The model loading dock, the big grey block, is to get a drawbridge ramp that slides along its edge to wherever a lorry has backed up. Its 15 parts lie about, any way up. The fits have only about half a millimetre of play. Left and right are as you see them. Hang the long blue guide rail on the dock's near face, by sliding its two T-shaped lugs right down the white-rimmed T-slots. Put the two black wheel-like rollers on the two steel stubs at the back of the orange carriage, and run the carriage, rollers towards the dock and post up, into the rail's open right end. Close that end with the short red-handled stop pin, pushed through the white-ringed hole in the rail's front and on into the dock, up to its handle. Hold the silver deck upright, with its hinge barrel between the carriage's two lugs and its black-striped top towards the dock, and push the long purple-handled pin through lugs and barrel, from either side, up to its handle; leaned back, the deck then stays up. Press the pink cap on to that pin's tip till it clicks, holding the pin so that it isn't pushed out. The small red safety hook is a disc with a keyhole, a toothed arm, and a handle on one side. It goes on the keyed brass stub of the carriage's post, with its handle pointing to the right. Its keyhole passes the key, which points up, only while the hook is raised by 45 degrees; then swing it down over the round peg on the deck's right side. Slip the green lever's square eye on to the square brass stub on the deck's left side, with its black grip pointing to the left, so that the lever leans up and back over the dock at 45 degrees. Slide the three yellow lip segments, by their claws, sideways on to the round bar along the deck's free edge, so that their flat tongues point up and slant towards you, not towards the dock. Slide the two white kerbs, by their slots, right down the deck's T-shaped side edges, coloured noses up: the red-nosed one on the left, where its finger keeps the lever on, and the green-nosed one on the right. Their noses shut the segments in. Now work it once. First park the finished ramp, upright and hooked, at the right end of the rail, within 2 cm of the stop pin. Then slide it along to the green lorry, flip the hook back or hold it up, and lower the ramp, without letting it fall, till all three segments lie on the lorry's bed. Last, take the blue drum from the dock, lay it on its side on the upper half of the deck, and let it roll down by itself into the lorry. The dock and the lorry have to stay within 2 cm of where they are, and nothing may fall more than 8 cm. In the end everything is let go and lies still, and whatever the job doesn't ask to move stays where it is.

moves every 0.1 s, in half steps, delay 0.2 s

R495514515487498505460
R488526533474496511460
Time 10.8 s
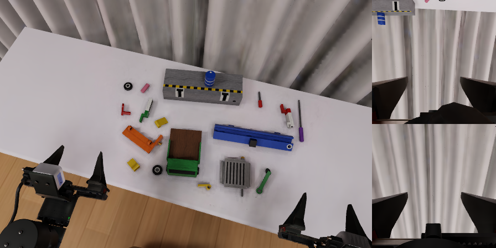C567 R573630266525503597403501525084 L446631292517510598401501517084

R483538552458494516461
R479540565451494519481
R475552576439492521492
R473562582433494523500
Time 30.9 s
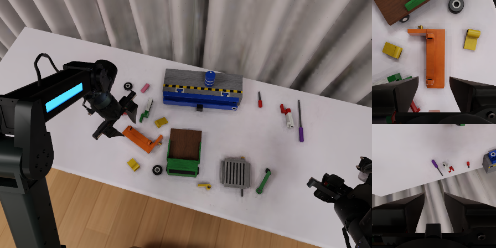C567 R586644279517572567413479545029 L459681323525596486441504419048

R494492503
R496494503
R498496500
R498500500
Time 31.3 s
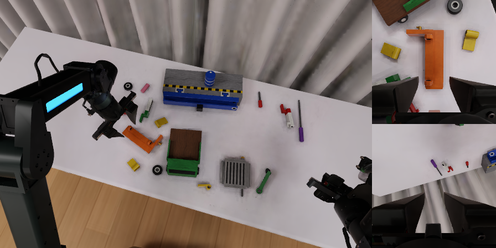C567 R586644279516572567413478544029 L459681322525596485441503419048

hold
hold
L502510500
L504520497500502502500
L506526497
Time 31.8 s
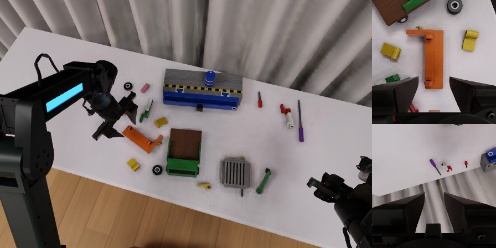C567 R585644279516572568413478544029 L459682322525596485441503419048

L506526497
L502518500
L502516500
L502514500
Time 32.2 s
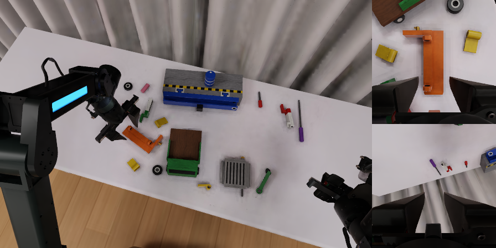C567 R585644279516572568413478544029 L460685321525596484440502420048

L502516500
L500514500
L500512500
L502512500
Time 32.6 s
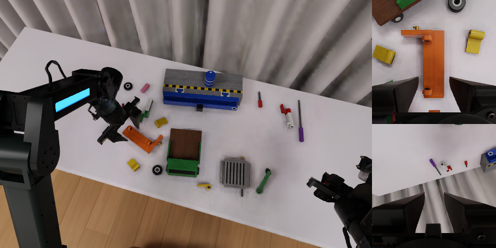C567 R585644280516572568413478543029 L460688321525596485440502420048

L502512500
L500510498500502502460
L498506500500502502460
L498502500500500502466
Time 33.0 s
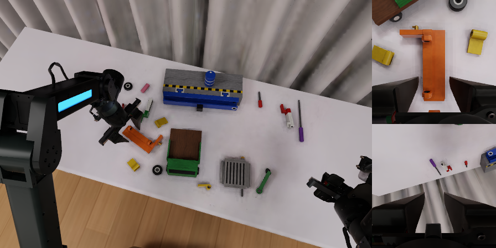C567 R585644280516572568413478543029 L461690321524596485440502420041

L498502500500500502466
L498502500500500502466
hold
hold
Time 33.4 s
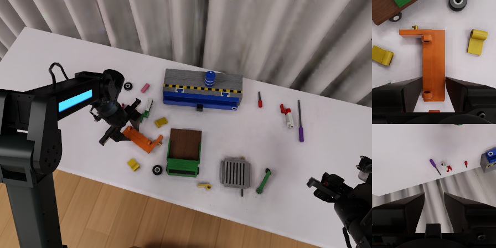C567 R585644280516572568413478543029 L461690321524596484440502420035

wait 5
R485502509494502513491 L498486500
R471504518486502525491 L498470500
R450504528475506543494 L494450501504504497490
R435508532467508553500 L493434505508506490490
R423510537456512561500 L508412509519514482490
R419514535449516562500 L520400510528520476490
